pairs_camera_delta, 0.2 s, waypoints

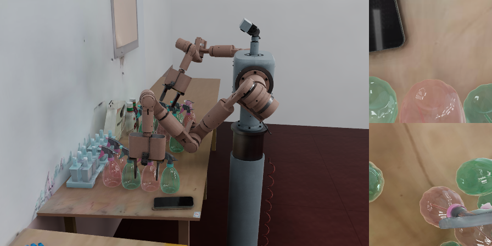R -97 -119 2055, -43 89 13, -72 -43 54, 82. L -160 223 1540, -5 95 31, -99 -8 8, 82. Camera 861, 0 -94 -34

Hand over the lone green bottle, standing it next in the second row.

R: position x=+10 y=+10 z=-28 rotation rx=-4.1 ry=+3.4 rz=+0.9 | L: position x=+0 y=+0 z=+0 rotation rx=+0.0 ry=+0.1 rz=+0.0
